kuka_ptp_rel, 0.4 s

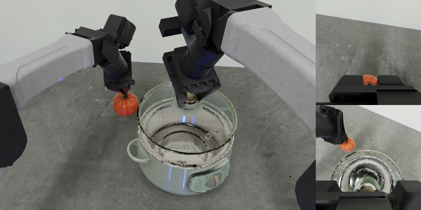R joints 27 113 117 -63 1 1, 404 -94 220, 47 22 -85, 44 -90 1, 42. L joints -24 137 131 -47 -14 -26, 540 86 126, 64 -2 -77, 9 -99 9, 4. Camera -33 -61 601, 74 6 -67, 8 -100 0

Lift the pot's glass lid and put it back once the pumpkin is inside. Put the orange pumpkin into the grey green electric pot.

R: PTP_REL {A1 -3.11, A2 -2.46, A3 -3.14, A4 0.60, A5 0.40, A6 0.29}
R: GRIP(0.0)
L: PTP_REL {A1 -1.17, A2 -2.25, A3 1.73, A4 -2.16, A5 0.43, A6 0.62}
L: GRIP(0.0)
